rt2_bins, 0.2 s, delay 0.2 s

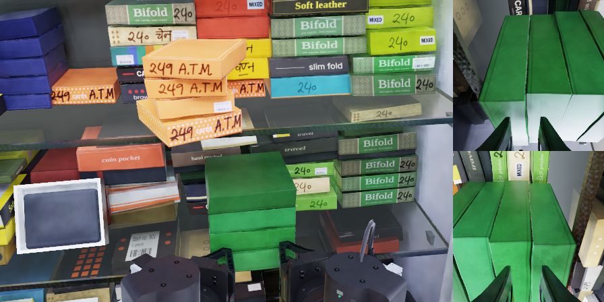R 265 -89 36, 97 22 0, 0 0 -100, 22. L 260 -2 31, 94 -33 -4, 4 -2 100, 22. Camera -273 -2 422, 92 -2 -39, -3 -100 -3

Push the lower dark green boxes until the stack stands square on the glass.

0 127 128 128 128 128 128 198 133 128 128 128 127 129 198
